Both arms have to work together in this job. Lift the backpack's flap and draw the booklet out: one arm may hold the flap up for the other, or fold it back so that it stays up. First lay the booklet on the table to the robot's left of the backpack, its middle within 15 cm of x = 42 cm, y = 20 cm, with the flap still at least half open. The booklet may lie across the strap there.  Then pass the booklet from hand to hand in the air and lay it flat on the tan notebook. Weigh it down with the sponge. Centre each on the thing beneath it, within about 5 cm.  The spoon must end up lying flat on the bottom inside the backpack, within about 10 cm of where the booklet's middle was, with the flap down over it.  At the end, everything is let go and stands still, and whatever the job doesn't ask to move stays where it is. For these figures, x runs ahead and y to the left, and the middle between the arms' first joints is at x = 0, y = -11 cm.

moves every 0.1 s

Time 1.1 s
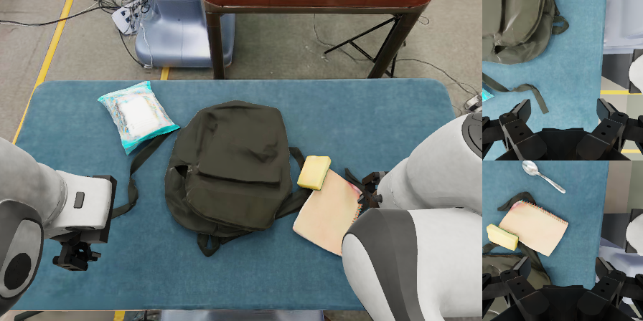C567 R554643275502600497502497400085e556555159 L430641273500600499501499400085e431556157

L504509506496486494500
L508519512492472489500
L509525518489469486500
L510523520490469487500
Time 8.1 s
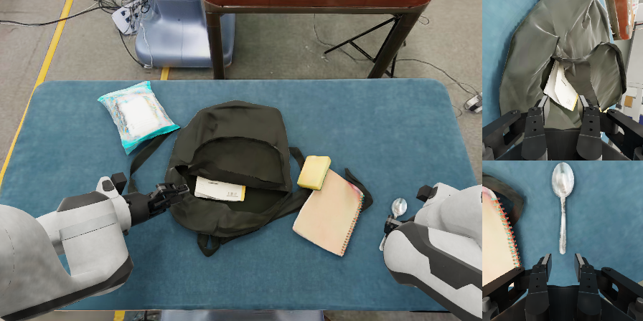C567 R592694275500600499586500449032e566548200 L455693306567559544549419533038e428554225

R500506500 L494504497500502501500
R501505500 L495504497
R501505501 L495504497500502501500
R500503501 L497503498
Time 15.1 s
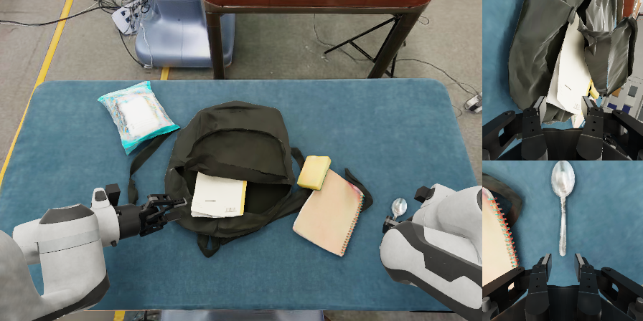C567 R592696276500600499586500449032e566549204 L456692295575555537540418540047e427553221

R500512500500500500494 L517522495515497505500
R499522500500500500494 L517516499510499504500
R499526501 L511508506508499503500
R499514501 L504505502504499502500
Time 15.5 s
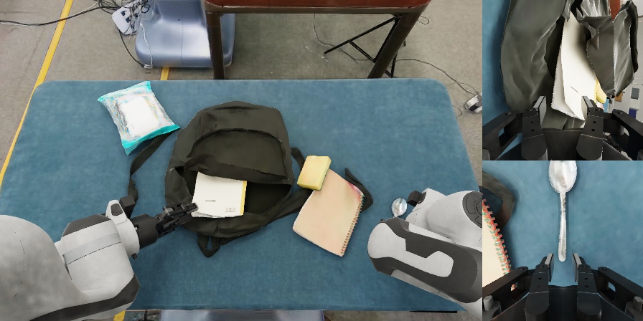C567 R591704275500600499586499449026e563550214 L462698295572553546544415529047e428555226

R499507502 L507503502
R500508500 L509500505
R499512500 L510501507
R500511501 L508503504
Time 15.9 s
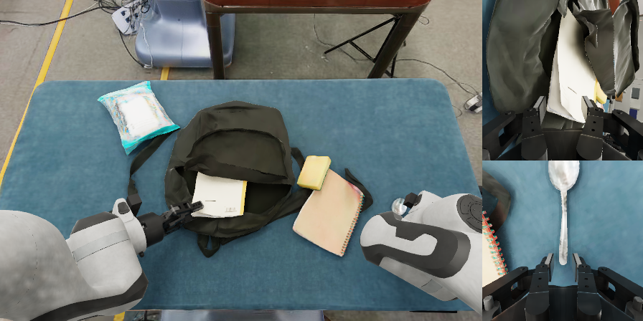C567 R591708275500600499586500449026e561552220 L465698297572553546544415529047e430555228

R500507501 L505501504
R501506500 L502501501500499501477
R500507500 L499501498500500501477
R500508501 L496500497500500500480
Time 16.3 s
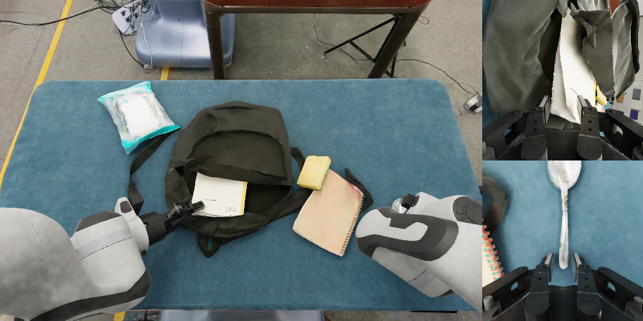C567 R591710275499600499586500449026e560553224 L466698297571553546544415529036e430556228

R500506501 L496499497500500500488
R501502500501500499474 L497500497500500501470
R500500500501500500474 L499501497500500501471
R499500501500500500478 L499502497500500501471
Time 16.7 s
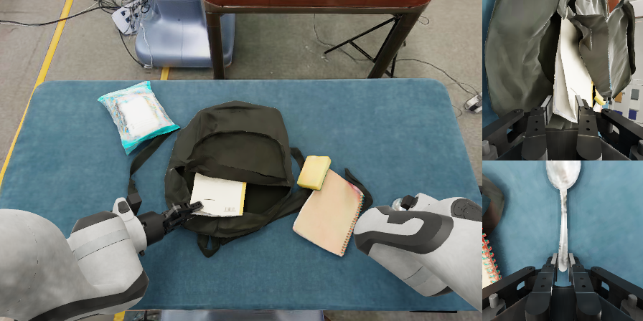C567 R591711275500600500586500449013e560554226 L465698297571552546544415529029e429555228

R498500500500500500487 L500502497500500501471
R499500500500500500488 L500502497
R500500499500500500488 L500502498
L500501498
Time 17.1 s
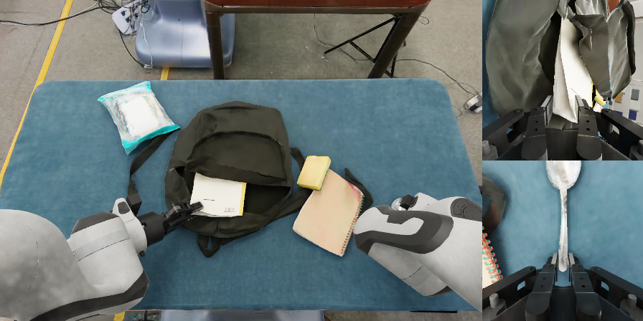C567 R591711276500600500586500449012e560554226 L465698297571552547544415529029e429555227

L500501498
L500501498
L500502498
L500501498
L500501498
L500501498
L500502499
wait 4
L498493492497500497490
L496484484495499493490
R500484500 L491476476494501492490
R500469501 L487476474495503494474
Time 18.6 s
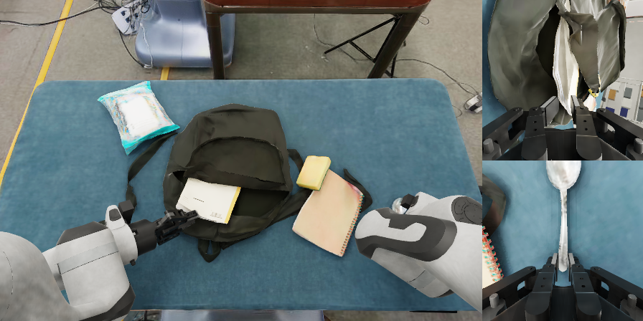C567 R591708276500600499586500449012e561553221 L463692289575550542538414535016e428552220

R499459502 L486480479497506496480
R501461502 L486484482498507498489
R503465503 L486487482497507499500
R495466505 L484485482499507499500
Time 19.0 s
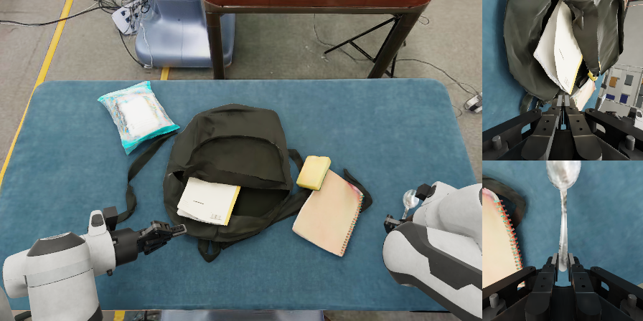C567 R591694276499600500586500449012e567548200 L458687282579550534540415534001e427550211

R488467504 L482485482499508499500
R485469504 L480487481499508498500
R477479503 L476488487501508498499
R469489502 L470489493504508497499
